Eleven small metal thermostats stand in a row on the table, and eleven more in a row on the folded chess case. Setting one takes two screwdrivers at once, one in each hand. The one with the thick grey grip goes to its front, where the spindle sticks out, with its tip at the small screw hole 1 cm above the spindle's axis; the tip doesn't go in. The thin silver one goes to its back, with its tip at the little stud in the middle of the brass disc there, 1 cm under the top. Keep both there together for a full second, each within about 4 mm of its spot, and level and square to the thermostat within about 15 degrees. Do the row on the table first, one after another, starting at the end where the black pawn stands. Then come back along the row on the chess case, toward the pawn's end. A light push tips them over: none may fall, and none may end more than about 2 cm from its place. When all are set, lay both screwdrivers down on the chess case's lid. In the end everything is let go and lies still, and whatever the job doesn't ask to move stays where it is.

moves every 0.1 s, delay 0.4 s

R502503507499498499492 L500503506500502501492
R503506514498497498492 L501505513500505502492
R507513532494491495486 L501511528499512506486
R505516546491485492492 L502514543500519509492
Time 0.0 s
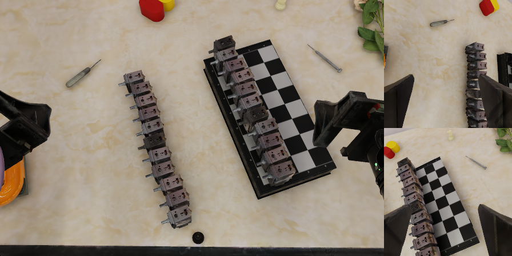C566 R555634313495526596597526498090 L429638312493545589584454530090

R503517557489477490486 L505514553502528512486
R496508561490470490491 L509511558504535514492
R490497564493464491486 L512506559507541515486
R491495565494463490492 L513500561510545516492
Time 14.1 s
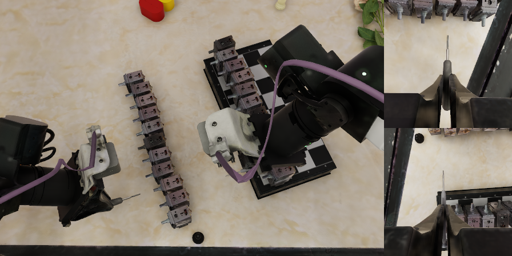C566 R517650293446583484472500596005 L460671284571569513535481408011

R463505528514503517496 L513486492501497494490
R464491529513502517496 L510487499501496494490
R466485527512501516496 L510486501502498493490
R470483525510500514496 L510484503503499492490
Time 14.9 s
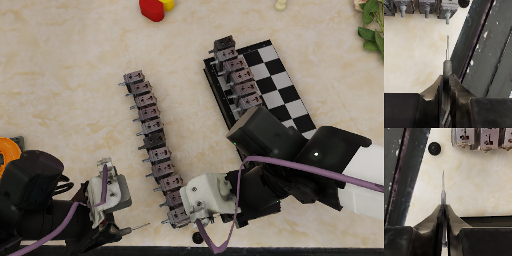C566 R512670283448584485469497595005 L464671272571569512536479409011

R479485517507500510496 L508488503503501494490
R482486515506500508496 L507490502502502495490
R486486512505500507496 L505494500500502497490
R490489509503500505496 L503496500
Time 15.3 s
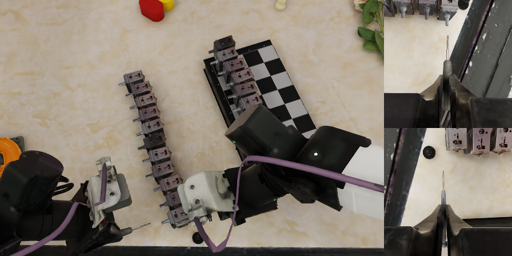C566 R510670285445583487469495595005 L465670272572568513536479409011

R495495504502499503496 L502497500
L501498501
R501501497 L500497501
R502501497 L500497502
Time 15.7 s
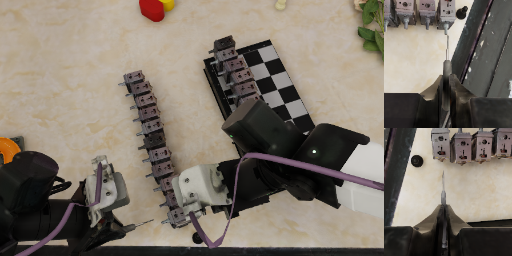C566 R506667288440580491470488594005 L466667273575564514535480408011

R502501498 L500497502
R502501498 L500497501
R502502498
R502502498
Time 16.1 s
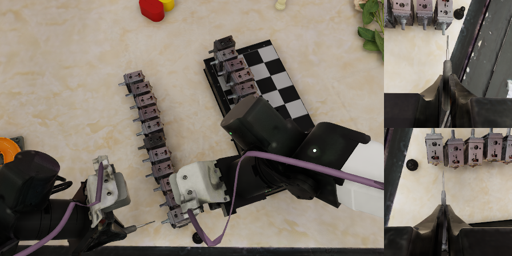C566 R505666289439579492470486594005 L467668272576564513534478408011

R502502498
R502502498
R502502498
R503508501499501499496 L500506503498498500490
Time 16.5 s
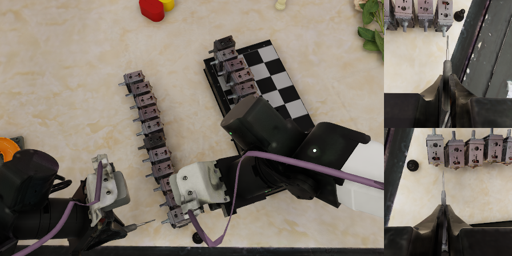C566 R505666289439578492469486594005 L467667273576563513534479408011

R503514503499502499496 L501510507496496499490
R503521503499503499496 L503516509493494498490
R503528503499504499496 L504521510491491497490
R501526502499504499496 L503522505492492497490
R500520504500504500496 L502521500493494497490
R498511505501504500496 L501513499496496498490
R499507505501504500496 L500509499497497498490
